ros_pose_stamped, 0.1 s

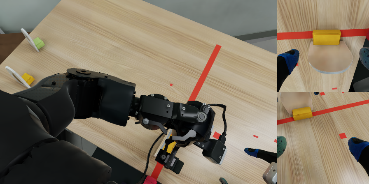R 209 -168 111, 28 84 -47, 95 -31 0, 94. L 197 -21 90, 0 0 -100, -100 3 0, 94. Camera 44 14 675, 36 20 -91, 48 -88 0
right_pose: {position: {x: 0.2090, y: -0.1683, z: 0.1107}, orientation: {x: -0.695, y: -0.502, z: -0.417, w: 0.301}}
right_gripper: {position: 0.0940}
left_pose: {position: {x: 0.1965, y: -0.0207, z: 0.0899}, orientation: {x: -0.695, y: 0.719, z: -0.002, w: 0.001}}
left_gripper: {position: 0.0939}

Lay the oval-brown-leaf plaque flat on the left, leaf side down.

right_pose: {position: {x: 0.2091, y: -0.1794, z: 0.1189}, orientation: {x: -0.703, y: -0.492, z: -0.419, w: 0.298}}
right_gripper: {position: 0.0942}
left_pose: {position: {x: 0.1943, y: -0.0200, z: 0.0877}, orientation: {x: -0.697, y: 0.717, z: 0.001, w: 0.001}}
left_gripper: {position: 0.0946}
